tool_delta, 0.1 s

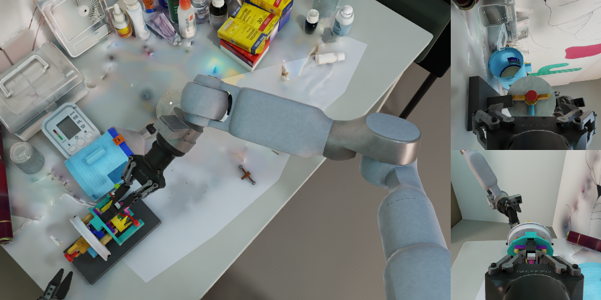R -225 1110 290, -64 49 -59, -68 -1 74, 17. L -330 1162 168, 37 -5 93, 9 -99 -9, 101. Camera 1280, 0 94 35, 100 0 0

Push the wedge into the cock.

R502501503500500500483 L500500500500500500501
